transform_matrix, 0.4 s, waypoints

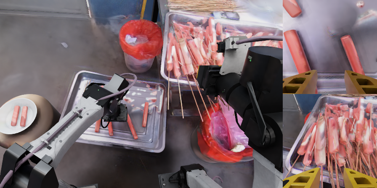R 247 -238 636, 86 -5 -52, -6 -100 0, 27. L 269 20 315, 12 -17 -98, -16 -98 15, 31. Camera -3 4 996, 47 -12 -87, -14 -99 6
right matrix: 0.514 -0.062 0.856 0.247 -0.034 -0.998 -0.052 -0.238 0.857 -0.002 -0.515 0.636; gripper: 0.027
left matrix: 0.980 -0.157 0.122 0.269 -0.135 -0.976 -0.171 0.020 0.146 0.151 -0.978 0.315; gripper: 0.031

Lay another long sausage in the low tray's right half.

right matrix: 0.517 -0.063 0.854 0.247 -0.037 -0.998 -0.052 -0.238 0.855 -0.005 -0.518 0.636; gripper: 0.028
left matrix: 0.972 -0.142 0.188 0.274 -0.139 -0.990 -0.031 0.105 0.190 0.004 -0.982 0.330; gripper: 0.032
